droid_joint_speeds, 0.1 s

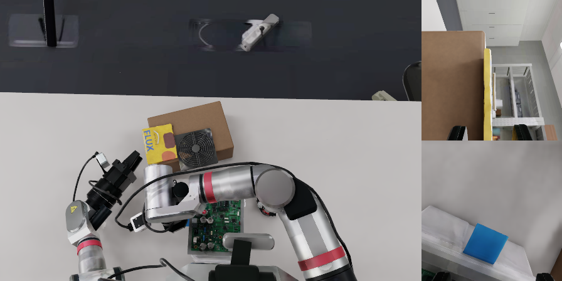R joints -120 -7 84 -77 87 -80 70, 247 158 203, 1 -2 -100, 89 46 0, 62. L joints -24 24 21 -54 -51 -62 -61, 437 299 116, 82 -57 0, 0 0 100, 33. Camera 59 33 1261, 36 2 -93, 4 -100 -1

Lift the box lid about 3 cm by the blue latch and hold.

[0.09, 0.02, 0.10, 0.00, 0.09, 0.10, 0.33, 0.31, 0.00, 0.00, 0.00, 0.00, 0.00, 0.00, 0.00, 0.64]
